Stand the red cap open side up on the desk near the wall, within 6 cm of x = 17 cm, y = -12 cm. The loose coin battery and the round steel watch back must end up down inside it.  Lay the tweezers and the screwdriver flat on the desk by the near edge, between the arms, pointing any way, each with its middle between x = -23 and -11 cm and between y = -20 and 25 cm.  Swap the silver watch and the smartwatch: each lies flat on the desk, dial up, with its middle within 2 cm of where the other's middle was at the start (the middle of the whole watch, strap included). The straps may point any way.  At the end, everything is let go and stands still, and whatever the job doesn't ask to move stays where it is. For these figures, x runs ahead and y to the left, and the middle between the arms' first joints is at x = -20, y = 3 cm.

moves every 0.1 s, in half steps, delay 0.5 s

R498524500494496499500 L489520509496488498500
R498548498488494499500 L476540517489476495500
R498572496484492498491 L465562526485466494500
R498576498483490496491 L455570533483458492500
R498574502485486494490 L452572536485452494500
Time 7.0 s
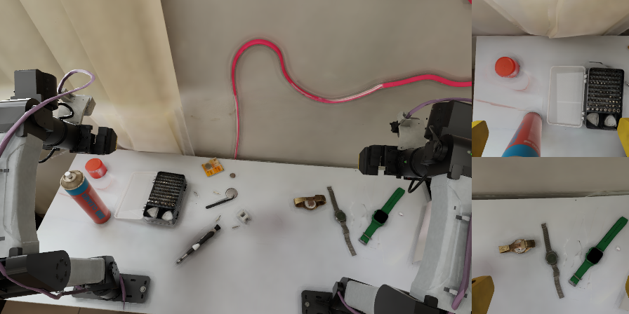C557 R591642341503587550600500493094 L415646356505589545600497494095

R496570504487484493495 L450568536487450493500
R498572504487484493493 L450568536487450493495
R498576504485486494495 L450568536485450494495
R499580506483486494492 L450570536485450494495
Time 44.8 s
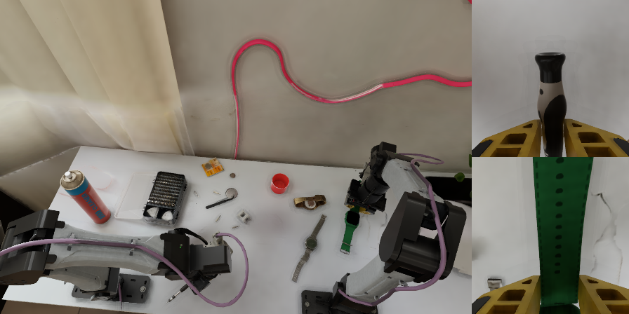C557 R595707339498600497592500460025 L481708291514599508565497424016

R497506510 L487514506504496504490
R495502509 L485514506505496506490
R494502503 L484512504505496506514
R494502501 L488508503502498504512
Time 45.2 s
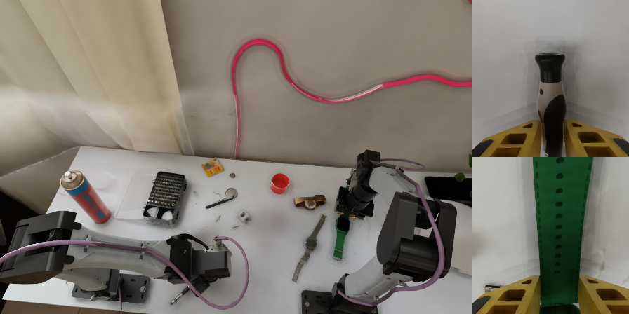C557 R590715338499600497594500465025 L481714291514599509567497426016

R494502499 L494504501502498502510
R496502498 L496504500
R498502496
hold
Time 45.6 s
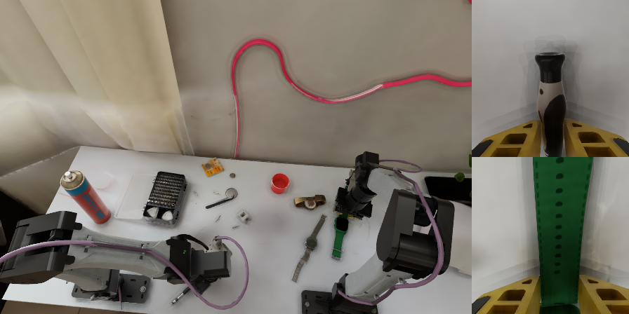C557 R591717339499600500594501465025 L481715292515598510568498426016

R498500498500500500514
R498500500500500500514
R500498500500500500513
hold
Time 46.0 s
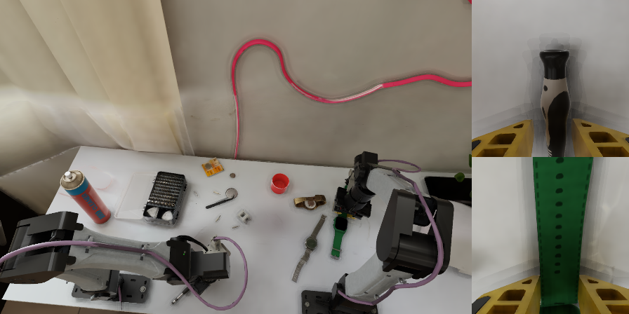C557 R590717339499600500593501464025 L480716292514598512569499427027

hold
hold
L498474498
L496450498
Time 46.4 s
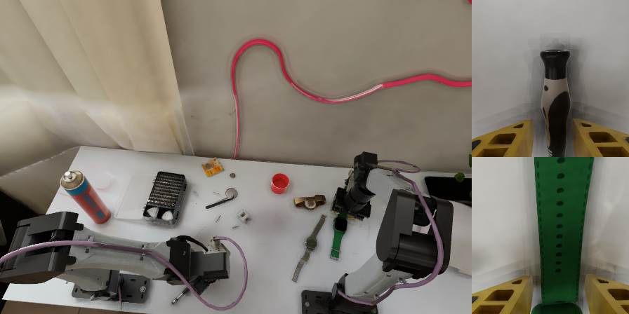C557 R590717339499600500593501464037 L480716292513598512569500427027

R500474500 L500422514498504502500
R500448498 L508398531498506500500
R491422491 L508420553496510502500
R483402488504502500500 L498454569495516507500
R482422484 L489482549493518509500
R464454466496506500505 L493492549491524511500
R450482449494508501505 L506492556491526507500
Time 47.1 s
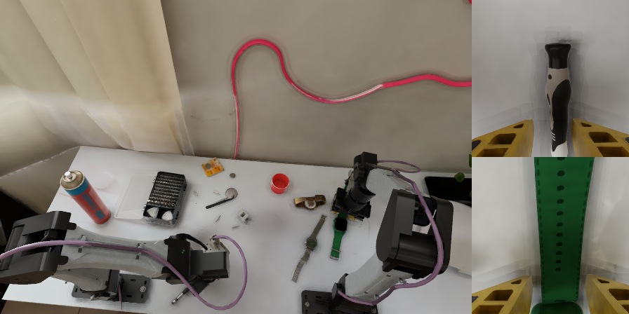C557 R590717339499600499593500464038 L480710293512599512568501427027

R437492437494510501506 L514488575491526505500
R434494431496514500500 L515486581492528503500
R437494437498516500505 L515486579492532503500
R437498439500518500500 L515488577492532503500
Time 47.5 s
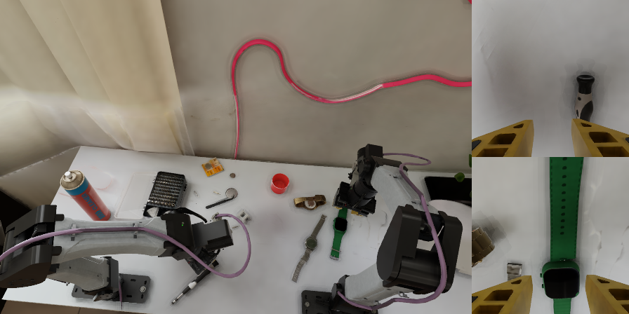C557 R588705338500600502593501464039 L480704303510599512567502426027

R439500438498518500506 L515488579491532505500
R441500440498520500500 L513490577491530505500
R461498458498518500500 L510490551492524503500
R468498463498518500500 L507488542492522501500
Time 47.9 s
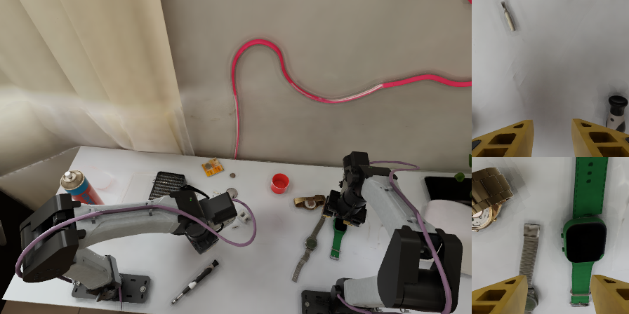C557 R578704329499600500593501462046 L481704316506599509562503421027

R474500469498516500500 L504488536490522501500
R472500467498512498500 L507488544492518501500
R479500472498510498500 L506490536492514501500
R490498481498510498500 L505490526492514499500
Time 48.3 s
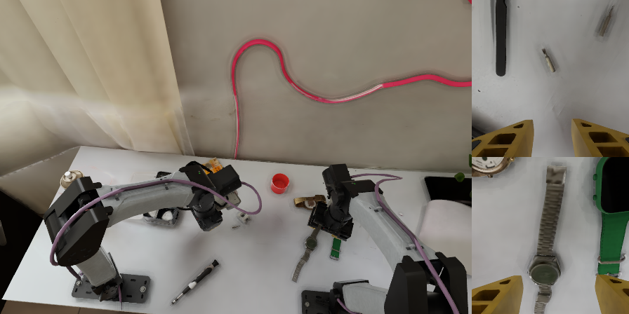C557 R567704321499600500591501459051 L483704330503600506553504415027

R501500488498508498500 L502490520492512499500
R503500492 L502490522494510499500
R503500494 L504492520494508499500
R503500494 L504492518494508499500
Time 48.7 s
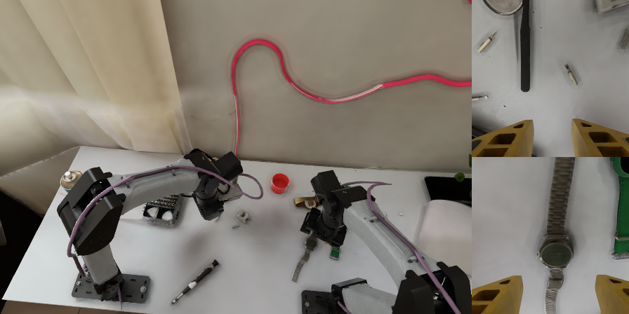C557 R562704316498600500589501454052 L484704337501600504547503412027

R503500494 L504492518494508499500
R503500494 L502490520494506499500
R504498496 L502490516494506499500
L501490510494504497500
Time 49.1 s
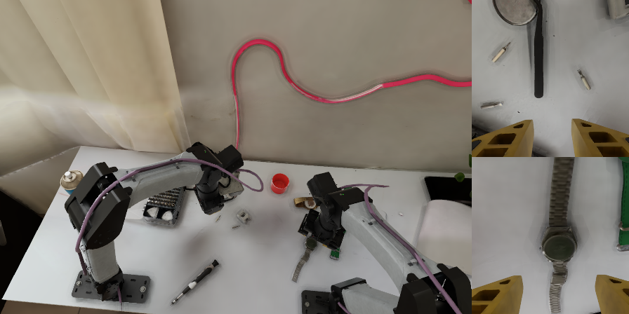C557 R561704315498600500587501452052 L484704341500600503543503410027

L500492504494504497500
L502492502496502496500
L502492502496502496500
L502492502496502496500
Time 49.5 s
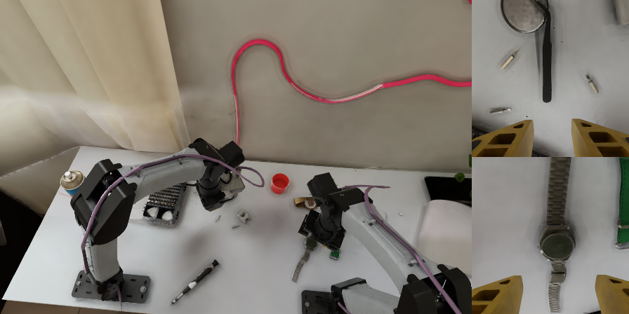C557 R561704315499600499587501451052 L484704343499600503541503409027

L504492502
L504496500
hold
hold
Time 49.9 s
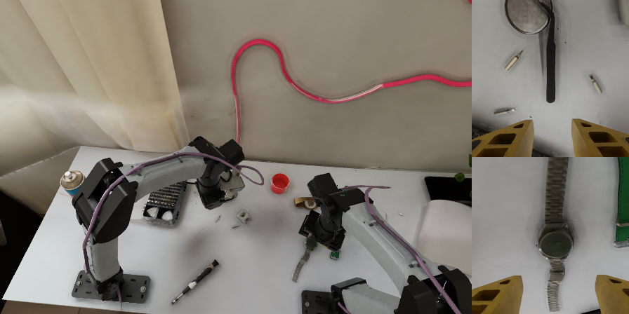C557 R561704314499600499587500451052 L484704344499600502540503408027

hold
hold
hold
hold
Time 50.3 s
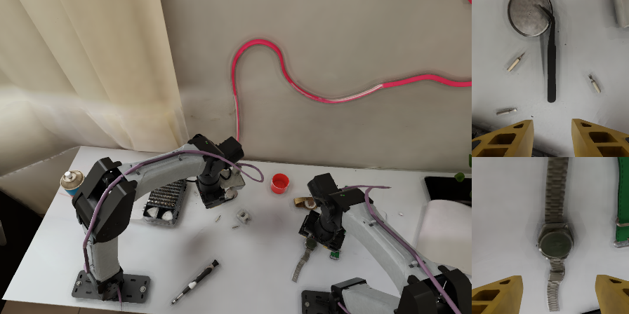C557 R561704314499600499587500451052 L485703345500600501539501408027

R500506502 L500506502
R498512504 L502510504
R498514504502500500500 L502514504
R499520506 L502518504
R497522508 L502518504502502498500
R497522508 L500518504
R497522508 L500522502
